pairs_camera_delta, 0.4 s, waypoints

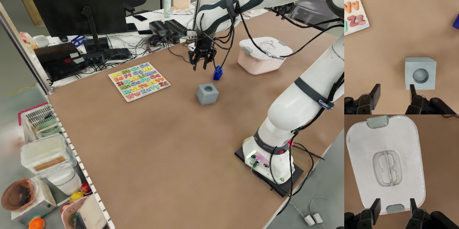R 678 -615 1153, -5 66 75, -25 -74 63, 51. L 141 -240 948, -4 67 74, 96 -18 22, 52. Camera 766, 6 -65 -76

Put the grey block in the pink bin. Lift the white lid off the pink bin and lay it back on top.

R: position x=-45 y=+90 z=+32 rotation rx=+0.8 ry=-6.7 rz=-7.0 grip=-1 | L: position x=+33 y=+62 z=+46 rotation rx=+1.5 ry=+1.0 rz=+2.2 grip=+1
